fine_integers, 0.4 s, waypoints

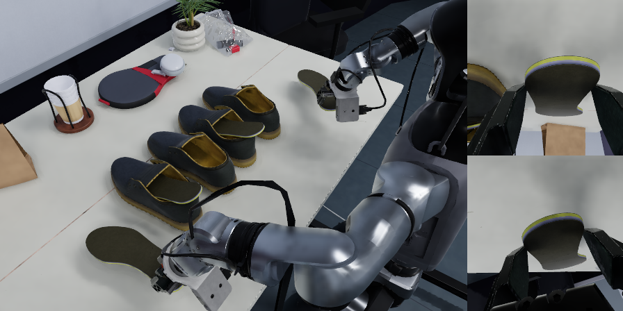R 260 -239 79, 32 -33 -89, 72 69 0, 55. L 277 352 74, 45 0 -89, -1 100 0, 54. Camera 19 521 662, 41 -56 -72, -81 -59 0
25974,-23869,7914,10532,24718,-2589,5511,27673,35223,7356,-160,26703,-16,5433

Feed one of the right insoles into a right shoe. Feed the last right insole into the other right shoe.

25447,-22260,10703,9361,26082,-2034,1416,27240,33998,10755,-179,27666,24,1384
